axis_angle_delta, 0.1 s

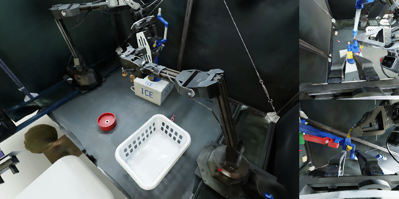R 211 17 339, 100 -5 -2, 3 36 93, 28. L 238 73 323, -5 -79 -61, -100 4 2, 17. Camera -345 -354 654, 54 42 -73, 62 -79 0

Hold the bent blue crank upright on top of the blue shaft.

right position: -0.2 0.0 0.6; rotation: 0.69 -0.72 0.11 0.9; gripper: 3.0
left position: 0.0 0.1 0.0; rotation: -0.83 0.54 0.16 0.1; gripper: 0.0
